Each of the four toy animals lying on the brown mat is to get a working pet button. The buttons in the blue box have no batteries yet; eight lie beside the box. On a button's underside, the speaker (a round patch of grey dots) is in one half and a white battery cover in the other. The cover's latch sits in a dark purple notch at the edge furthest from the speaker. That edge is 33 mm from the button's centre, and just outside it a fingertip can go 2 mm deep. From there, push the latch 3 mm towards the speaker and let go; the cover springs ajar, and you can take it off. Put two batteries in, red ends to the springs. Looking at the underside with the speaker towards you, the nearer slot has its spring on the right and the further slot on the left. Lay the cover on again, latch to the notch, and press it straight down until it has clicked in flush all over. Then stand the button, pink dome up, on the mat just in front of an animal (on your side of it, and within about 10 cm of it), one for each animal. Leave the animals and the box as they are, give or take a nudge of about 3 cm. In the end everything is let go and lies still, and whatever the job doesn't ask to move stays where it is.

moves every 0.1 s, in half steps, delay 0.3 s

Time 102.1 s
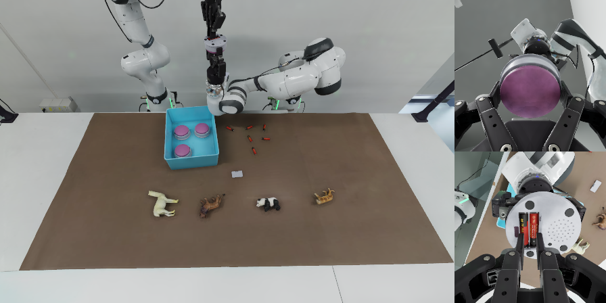C554 R487598449491599493550499413017e406579510 L490599447500400499459499591080e597624443

R547520345502540500530 L497500562
R557580343504560498517 L501500566
R563618351502570496500 L505498566
R561640371500576496500 L511498558
R552648393498578498500 L513498552
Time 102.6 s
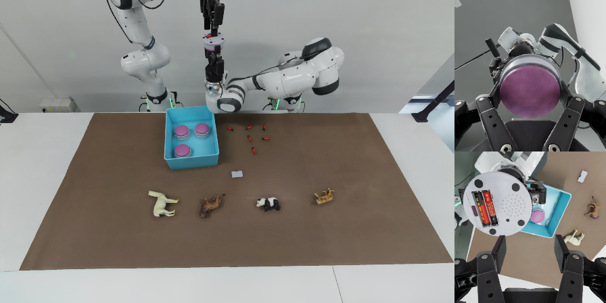C554 R488593436493599492539495408060e411581502 L488599451500400499458499591080e595623443

R546652407498580498500 L515498538
R544654415496580498500 L517498526
R544656415498580496500 L520498518
R546658413498580496500 L520496516
R548660411500580496500 L516498514
